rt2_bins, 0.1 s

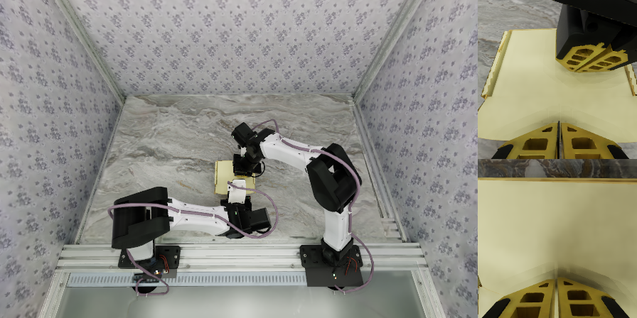R 286 -1 53, -2 34 -94, 2 -94 -34, 0. L 207 15 66, 85 4 -52, 3 -100 -3, 0. Camera -113 -3 855, 50 1 -86, 0 -100 -1

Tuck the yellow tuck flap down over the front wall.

0 128 129 128 128 128 128 255 129 129 124 128 129 127 255
